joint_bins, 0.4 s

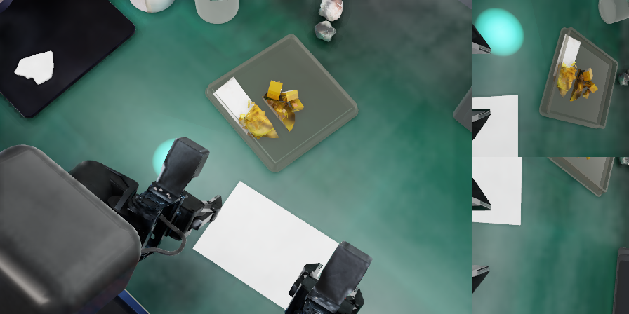R joints 7 -56 32 -130 -78 32 -54, 341 -202 100, 61 7 -79, 10 -99 0, 59. L joints 7 22 -40 -126 64 39 78, 316 56 102, 61 6 -79, 10 -99 1, 60. Camera 89 -216 1227, 26 22 -94, 64 -77 0

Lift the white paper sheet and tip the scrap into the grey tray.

139 126 120 124 134 124 132 144 134 129 131 122 121 130 126 144
